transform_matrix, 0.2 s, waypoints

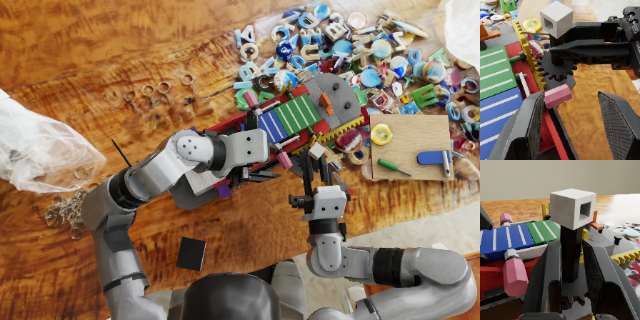R 291 -124 133, 99 11 0, 11 -99 1, 15. L 276 -56 153, 6 -84 -54, -100 -7 0, 40. Camera 117 -2 846, 23 1 -97, 4 -100 0
right matrix: 0.001 0.112 0.994 0.291 0.006 -0.994 0.112 -0.124 1.000 0.006 -0.001 0.133; gripper: 0.015
left matrix: 0.040 -0.997 0.062 0.276 -0.543 -0.074 -0.836 -0.056 0.839 0.000 -0.545 0.153; gripper: 0.040

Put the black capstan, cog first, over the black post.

right matrix: 0.001 0.130 0.991 0.289 -0.003 -0.991 0.130 -0.121 1.000 -0.004 -0.001 0.134; gripper: 0.000
left matrix: 0.040 -0.997 0.061 0.276 -0.544 -0.073 -0.836 -0.056 0.838 0.001 -0.545 0.153
